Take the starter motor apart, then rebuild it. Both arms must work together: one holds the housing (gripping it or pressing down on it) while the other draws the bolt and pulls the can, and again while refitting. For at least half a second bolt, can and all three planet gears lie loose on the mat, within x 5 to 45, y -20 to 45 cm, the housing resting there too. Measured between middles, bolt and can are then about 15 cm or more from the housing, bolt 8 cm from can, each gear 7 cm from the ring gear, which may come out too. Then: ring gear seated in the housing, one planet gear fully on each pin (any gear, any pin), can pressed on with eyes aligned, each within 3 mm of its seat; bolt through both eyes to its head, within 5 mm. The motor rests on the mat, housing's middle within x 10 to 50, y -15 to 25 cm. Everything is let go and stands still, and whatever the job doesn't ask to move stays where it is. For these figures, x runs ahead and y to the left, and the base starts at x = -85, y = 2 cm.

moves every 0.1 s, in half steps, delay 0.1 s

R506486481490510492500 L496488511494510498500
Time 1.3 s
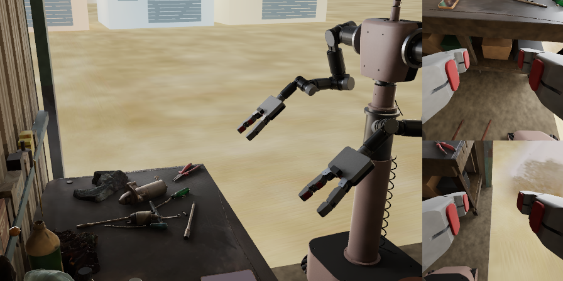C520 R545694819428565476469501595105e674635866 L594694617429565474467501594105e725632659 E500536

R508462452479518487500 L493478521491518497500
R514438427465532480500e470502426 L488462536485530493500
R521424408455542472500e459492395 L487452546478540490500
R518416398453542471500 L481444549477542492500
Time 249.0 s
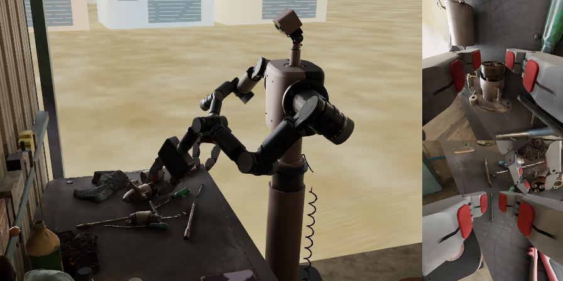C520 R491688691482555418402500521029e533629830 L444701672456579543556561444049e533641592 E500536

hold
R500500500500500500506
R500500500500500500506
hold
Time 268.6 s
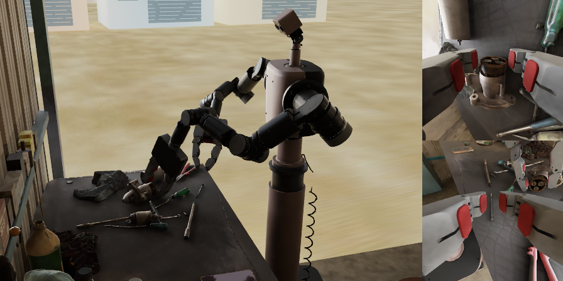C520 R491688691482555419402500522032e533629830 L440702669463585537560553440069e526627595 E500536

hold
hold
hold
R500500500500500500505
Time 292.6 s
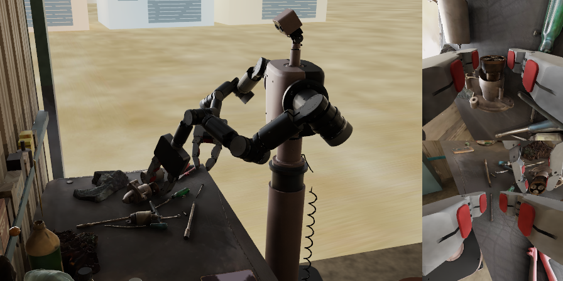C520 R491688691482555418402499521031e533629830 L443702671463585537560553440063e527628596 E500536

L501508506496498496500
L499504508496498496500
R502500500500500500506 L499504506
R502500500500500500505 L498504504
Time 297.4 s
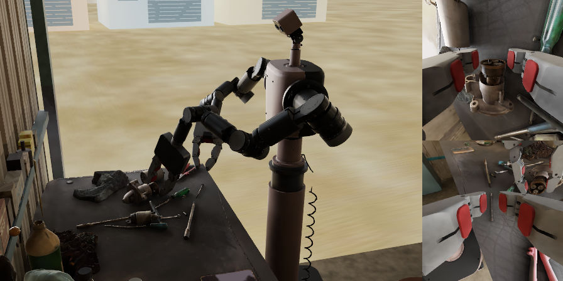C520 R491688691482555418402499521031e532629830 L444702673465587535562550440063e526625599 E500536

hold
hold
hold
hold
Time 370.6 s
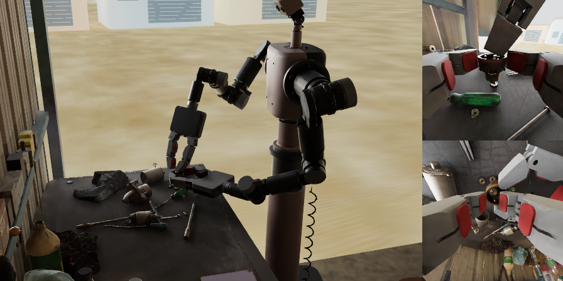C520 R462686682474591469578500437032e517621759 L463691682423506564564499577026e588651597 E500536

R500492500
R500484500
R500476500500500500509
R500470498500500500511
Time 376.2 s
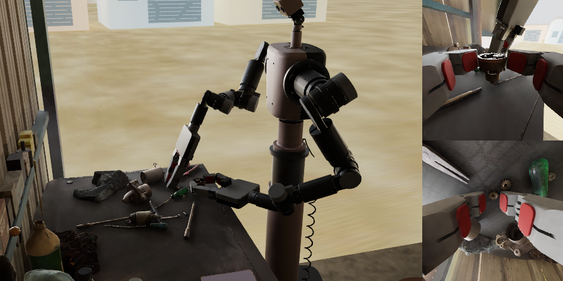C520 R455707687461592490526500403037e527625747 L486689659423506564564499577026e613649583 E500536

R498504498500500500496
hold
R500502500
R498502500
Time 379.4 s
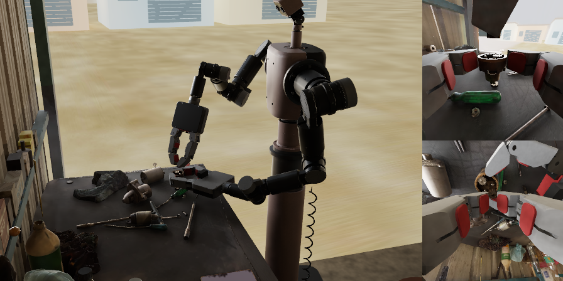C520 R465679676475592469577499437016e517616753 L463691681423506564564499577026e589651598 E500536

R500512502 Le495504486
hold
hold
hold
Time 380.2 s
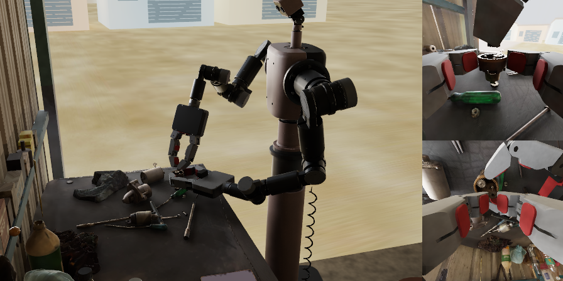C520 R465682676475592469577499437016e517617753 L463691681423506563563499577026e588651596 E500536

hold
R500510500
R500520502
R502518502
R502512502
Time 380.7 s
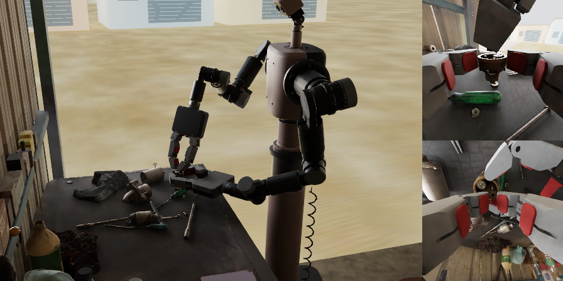C520 R465684676475592469577499437016e518619754 L463691681423506563563499577026e588651596 E500536

R500508500
R500508500
hold
hold
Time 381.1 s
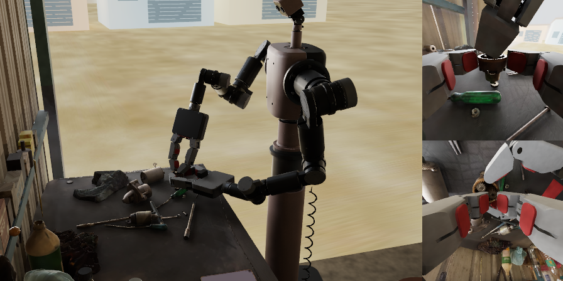C520 R465686676475592469577499437016e518620754 L463691681423506563563499577026e588651596 E500536

hold
hold
R500498500
R502498502
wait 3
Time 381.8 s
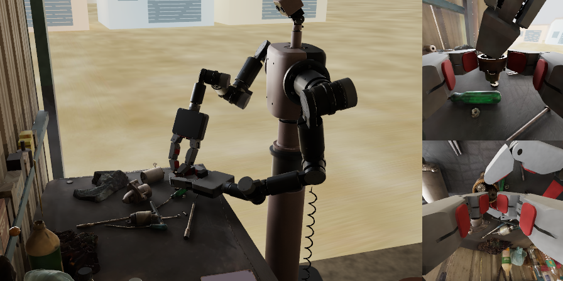C520 R466686676475592469577499437016e518620754 L463691681423506563563499577026e588651596 E500536

hold
R502500500
R502500500
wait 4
R502498500500500500510
R502498500500500500510
R500498500500502500508
R500496502500502500509
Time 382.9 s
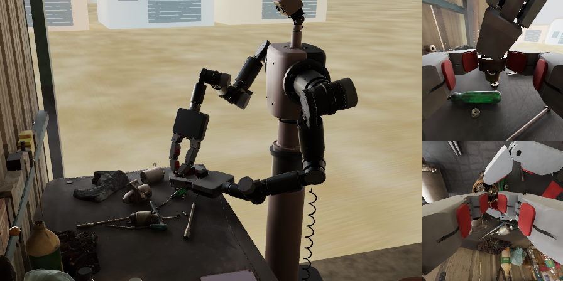C520 R466686677475592469577500437027e518620754 L463691681423506563563499577026e588651596 E500536

hold
hold
R500492498
R500484498
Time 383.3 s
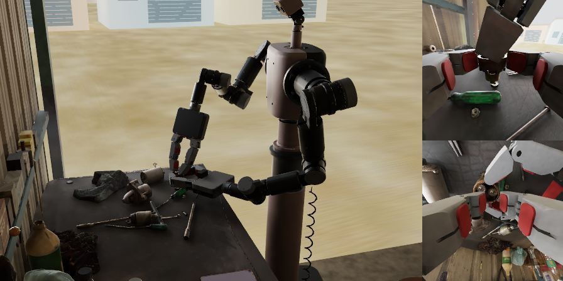C520 R466686677475592469577500436033e518620754 L463691681423506563563499577026e588651596 E500536

R500474498500500500508
R500468500500500500509
R498476500
R498486498
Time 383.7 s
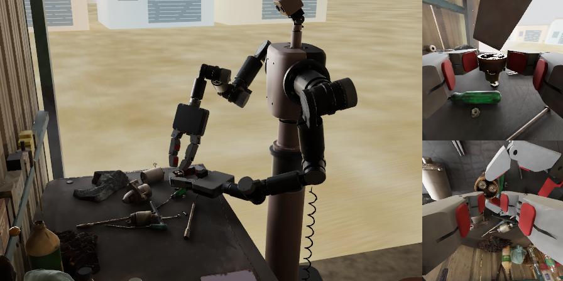C520 R466682677475592470577500436038e517618753 L463691681423506563563499577026e588651596 E500536

R500492500500500500505
R502496500
hold
hold
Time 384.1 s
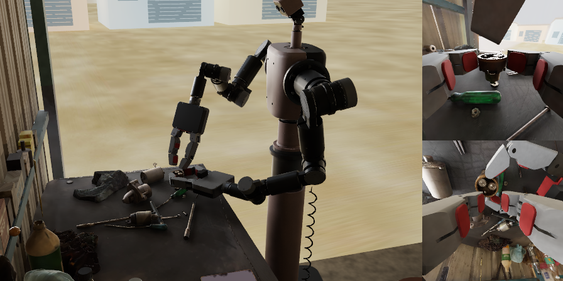C520 R466680677475592469577500436040e517617753 L463691681423506563563499577026e589652595 E500536

L513498489
L524498478
L541500461
L554498448
L559502445
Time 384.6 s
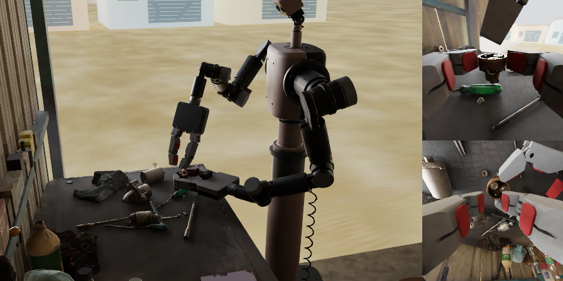C520 R466680677475592469577500436040e517617753 L468690676423505563563499577026e594652592 E500536

L559502445
R499510508500496500500 L555500446
R499520514500494500500 L552500448
R498536526500492500505 L539502463
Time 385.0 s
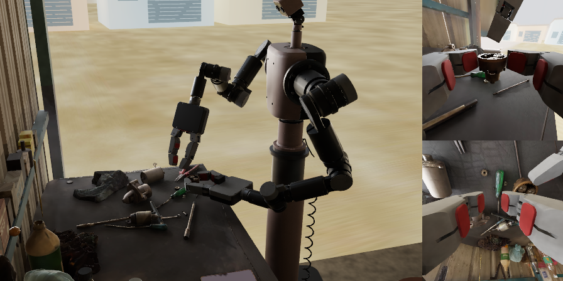C520 R466681677475592469578500438040e517618755 L482689663423505564564499577026e608650583 E500536

R497546534500488500505 L524502478e524490502
R497550536500488500500 L511500491e513494507
R495548534500488500500 L502500496
R496546524502492500500
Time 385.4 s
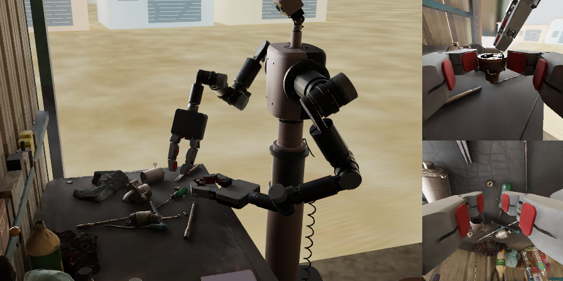C520 R465689683478592467583500444042e518623761 L486690658423506563563499577026e613649582 E500536

R495544514502496500500e518524504
R494542499e519520492
R495538490
R495526492
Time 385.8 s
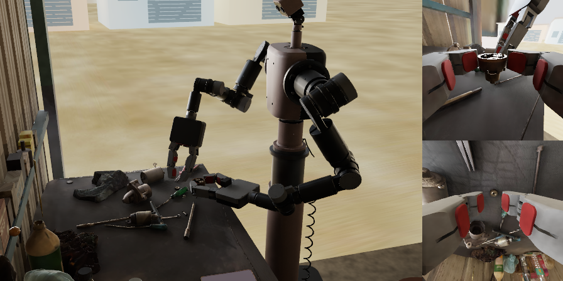C520 R464699686479592466585500448043e520627764 L486689659423506563563500577026e613649582 E500536

R497514494
R498506498
hold
hold
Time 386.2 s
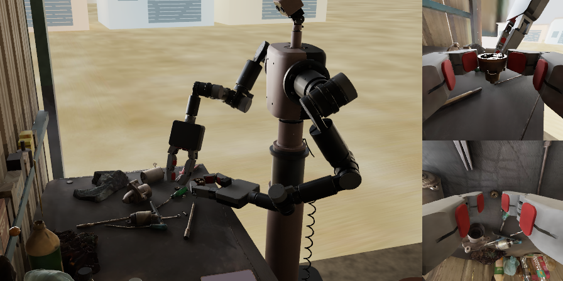C520 R463702685479592466585500448043e521628763 L486689659423506563563499577026e613649582 E500536

hold
R501510494498500500496
R499520490
R499520494
R499514494
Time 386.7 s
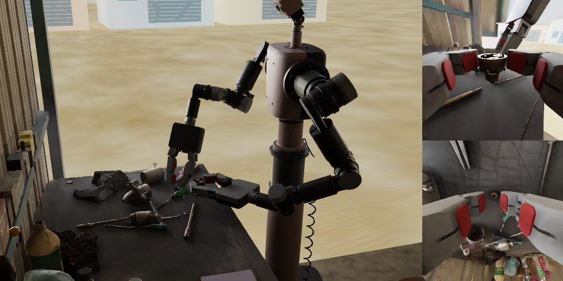C520 R463705684479591465585500448036e522629763 L486689659423506563563499577026e613649582 E500536

R498508496
R498506498
R500504498e509504491
Re509504491
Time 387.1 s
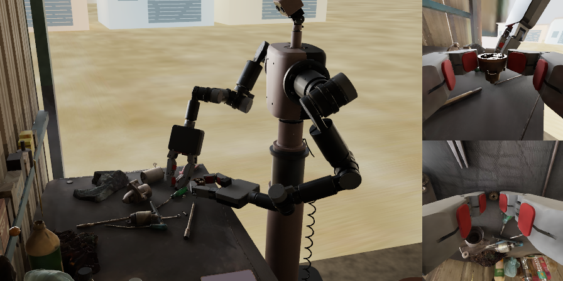C520 R462707683479591465585500448035e522629762 L486689659423506563564499577026e613649582 E500536

R500502498500500500493
R500502498500500500494
R500502498500500500496
R500502498500498500495
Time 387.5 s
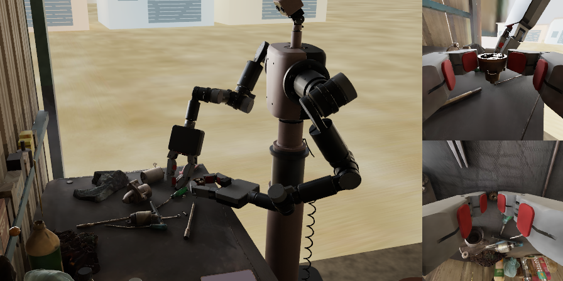C520 R462707682479591466585500448025e523629761 L486689659423506564564499577026e613649582 E500536

R502500500500498500496
hold
R500500500500500500505
hold
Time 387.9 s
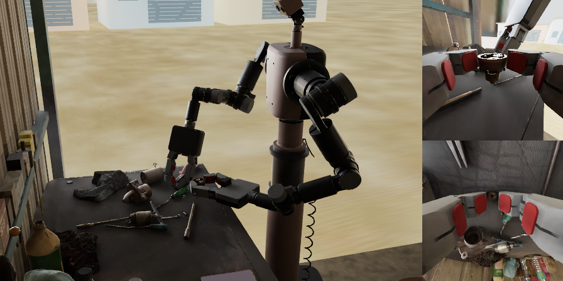C520 R463708682479591465586500448017e523629761 L486689659423506564564499577026e613649582 E500536

hold
hold
R500488500
R500476500
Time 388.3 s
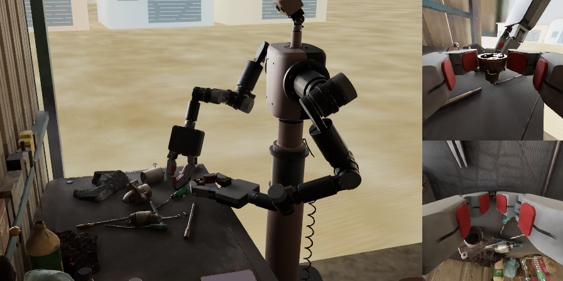C520 R463707682479592466586500448016e523629761 L486689659423506564564499577026e613649582 E500536

R500460500
R500446498
R497438490500490500500 L487500513
R493434483500478500500 L476502524
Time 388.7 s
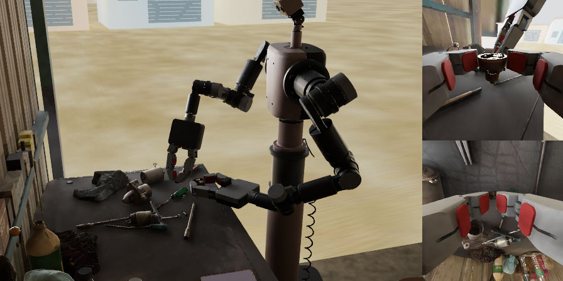C520 R463700683479592466586500448016e521627761 L486689659423506564564499577026e613649582 E500536

R492428479498474500500 L461500539
R492426479500474500500 L448502552
R488428481500474502500 L443498557
R490432479498474502500e468416495 L443498555
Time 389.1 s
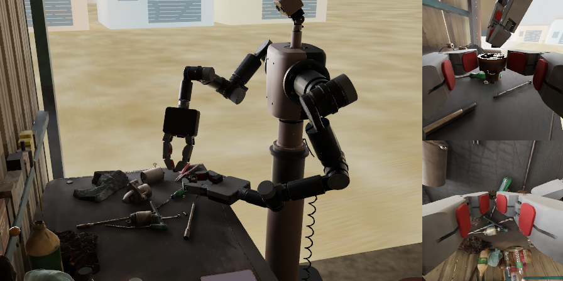C520 R462684678488592462595499468016e513613758 L476690668423506563563499577026e603651587 E500536

R493458489500486500500e478440502 L445498554
R494480496 L445498552
R498498498 L461498537
R500504500 L474496522
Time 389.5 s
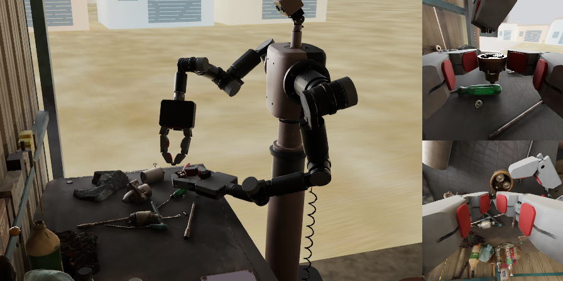C520 R461676676492592461597499477016e509602757 L466690678423506563563499577026e592652594 E500536

R500506500 L489498511
R500506500 L496498502
R500512500e495498514
R500518500e495500516
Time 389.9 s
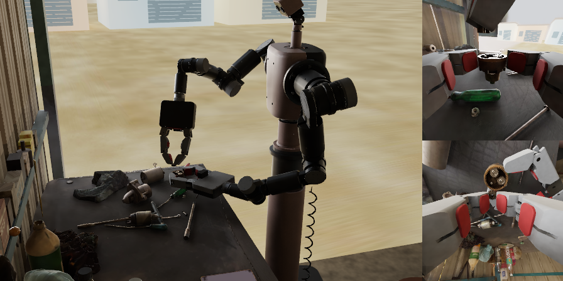C520 R461677675492591460597499477016e510603757 L464691681423506564564499577026e589651597 E500536

R498520504
R500520500
R502512500
Le497502490
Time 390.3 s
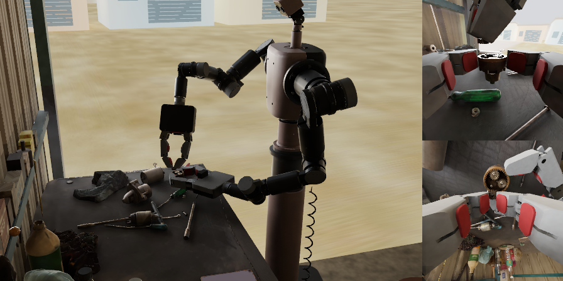C520 R461682675492591460597499477016e509604758 L463691681423506564564499577026e589651597 E500536

Le497502490
hold
hold
hold
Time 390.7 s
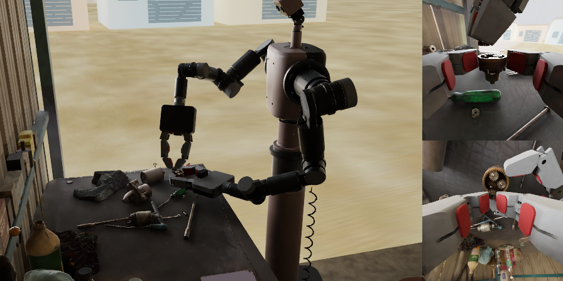C520 R461682675492591460597499477016e509604759 L463691681423506564564499577026e588651596 E500536

hold
hold
hold
hold
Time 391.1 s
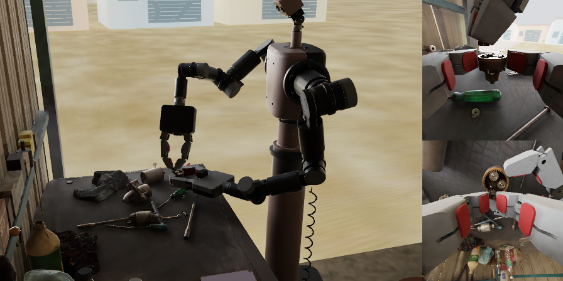C520 R461682675492591460597499477016e509604759 L463691681423506563563499577026e588651596 E500536

R498508504
R497518508
R499516508
R500512504
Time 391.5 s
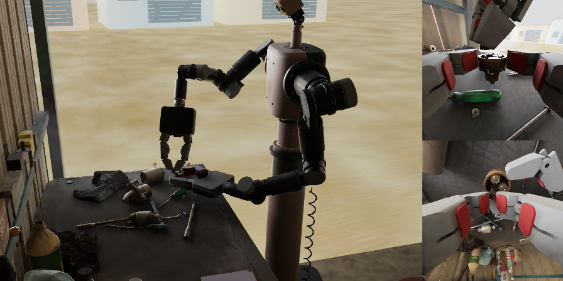C520 R461684676492591460597499477016e509605759 L463691681423506563563499577026e588652596 E500536

R500508502
R502506502
R500504502
hold
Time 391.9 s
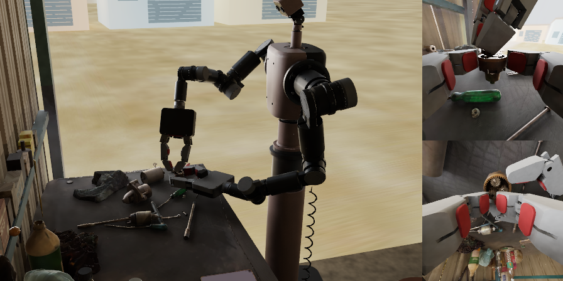C520 R461686677492591460597499477016e510606760 L463691681423506563563499577026e588652596 E500536

hold
hold
R500502498
R500504498
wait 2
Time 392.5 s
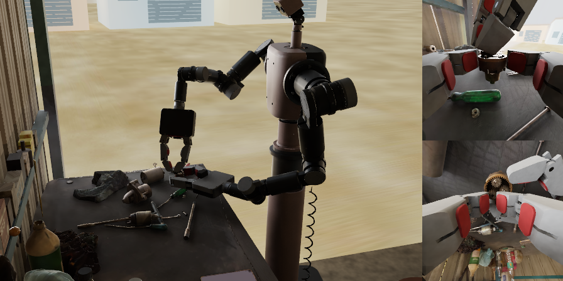C520 R460686677492591460597499477016e510606760 L463691681423506563563499577026e588652596 E500536

hold
hold
R500500498
hold
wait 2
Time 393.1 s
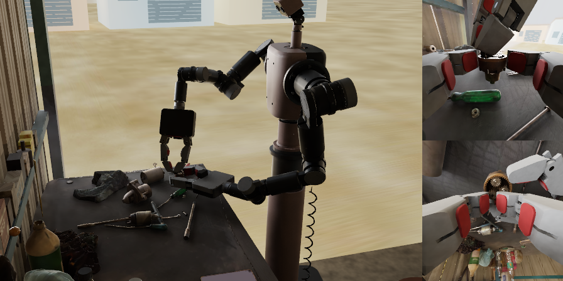C520 R461686676492591460597499477016e510606760 L463691681423506563563499577026e588652596 E500536

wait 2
R500500500500500502510
R500500500500500500510
R500498500500500500508
R500496502500500500510
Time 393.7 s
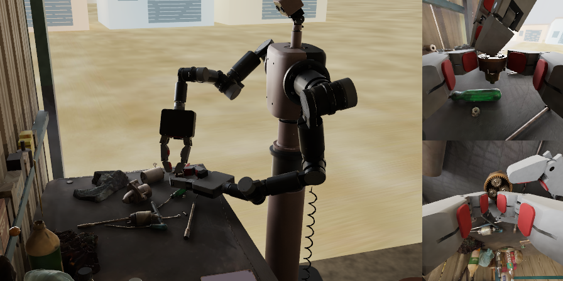C520 R460687676491591460597500477026e510607760 L463691681423506563564499577026e588652596 E500536

hold
hold
R500492500500500502507
R500484500500500502509
